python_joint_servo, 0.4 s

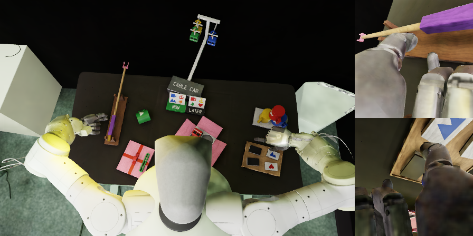R joints 108 -70 -64 79 -126 -51 30, 347 -397 56, 9 14 -99, -56 -81 -16, 63, tips -39 -60 204, -37 -132 203, -15 -76 100, 4 -80 92, 22 -87 79. L joints 102 -54 -71 64 47 26 -19, 453 394 62, 43 -87 -23, -8 22 -97, 26, tips -33 87 194, -32 120 193, -12 79 98, 5 80 91, 25 86 80. Camera 5 4 1310, 34 2 -94, 4 -100 -1
right.servo_j([1.885, -1.219, -1.118, 1.383, -2.196, -0.884, 0.517])
right.gripper.move(0.063)
right.move_thumb(-0.039, -0.060, 0.204)
right.move_index(-0.037, -0.132, 0.203)
right.move_middle(-0.015, -0.076, 0.100)
right.move_ring(0.004, -0.080, 0.092)
right.move_little(0.022, -0.087, 0.079)
left.servo_j([1.773, -0.937, -1.240, 1.110, 0.819, 0.458, -0.340])
left.gripper.move(0.026)
left.move_thumb(-0.033, 0.087, 0.194)
left.move_index(-0.032, 0.120, 0.193)
left.move_middle(-0.012, 0.079, 0.098)
left.move_ring(0.005, 0.080, 0.091)
left.move_little(0.025, 0.086, 0.080)

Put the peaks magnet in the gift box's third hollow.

right.servo_j([1.982, -1.227, -1.264, 1.359, -2.366, -0.935, 0.597])
right.gripper.move(0.066)
right.move_index(-0.036, -0.132, 0.203)
left.gripper.move(0.028)
left.move_index(-0.032, 0.119, 0.193)
